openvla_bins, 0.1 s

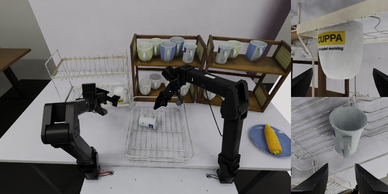R 57 47 824, -55 68 48, -30 38 -88, 38. L -188 -14 913, 46 -19 87, -86 -34 38, 87. Camera 704, 0 -76 -65

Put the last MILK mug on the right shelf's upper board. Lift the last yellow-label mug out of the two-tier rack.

128 128 128 129 128 127 111 128 128 128 128 128 128 254
